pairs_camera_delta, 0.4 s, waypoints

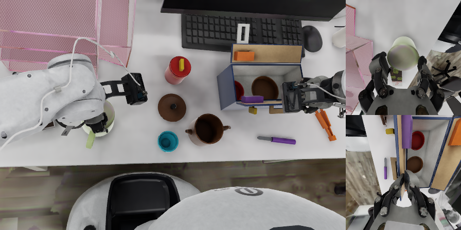R 305 -42 816, -49 13 87, -7 -99 10, 0. L -182 -3 755, -7 16 98, 28 95 -14, 76. Camera 851, 24 -21 -95

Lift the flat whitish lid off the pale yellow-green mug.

R: position x=+0 y=+18 z=+2 rotation rx=-2.7 ry=+0.0 rz=-0.6 | L: position x=+0 y=+0 z=+0 grip=-42
